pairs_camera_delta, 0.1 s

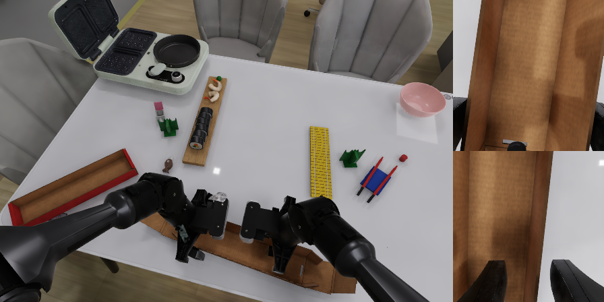R 102 202 635, -17 43 89, 23 -86 46, 32. L -49 188 646, 32 59 74, -25 81 -53, 83. Camera 695, 0 -55 -83

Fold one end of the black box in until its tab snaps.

R: position x=+13 y=-18 z=-23 rotation rx=+0.6 ry=-0.1 rz=+0.5 grip=+1 | L: position x=+0 y=+0 z=+0 grip=+1
